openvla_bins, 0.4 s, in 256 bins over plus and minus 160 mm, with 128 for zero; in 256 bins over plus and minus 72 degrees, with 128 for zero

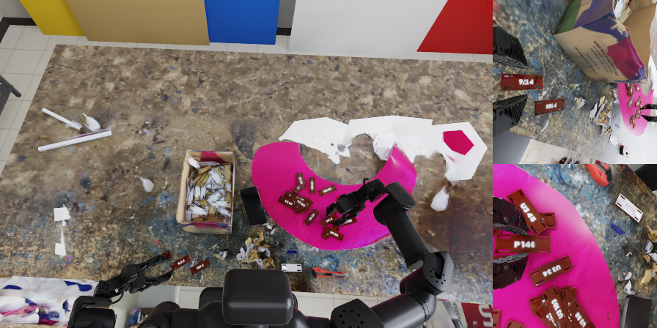R 349 227 1255, -37 56 74, -48 -80 36, 27. L -294 391 1169, 71 -12 69, 48 80 -36, 38. Camera 1280, 0 -41 -91

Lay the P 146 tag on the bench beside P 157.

122 127 122 128 128 129 38 144 127 123 128 130 132 134
